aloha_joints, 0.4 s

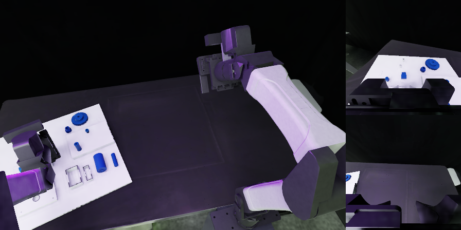R joints 0 72 70 -40 0 0, 336 -249 222, 74 1 -67, 0 -100 -1, 73. L joints 8 82 23 31 -9 -4, 349 318 49, 85 27 -46, 30 -95 -1, 32. Camera -131 8 719, 61 -16 -78, -25 -97 0
[0.131, 1.424, 0.404, 0.536, -0.158, -0.077, 0.43, 0.005, 1.255, 1.224, -0.706, -0.006, 0.006, 0.99]

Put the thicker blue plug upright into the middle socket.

[0.126, 1.499, 0.346, 0.804, -0.172, -0.061, 0.44, 0.005, 1.255, 1.224, -0.706, -0.006, 0.006, 0.99]
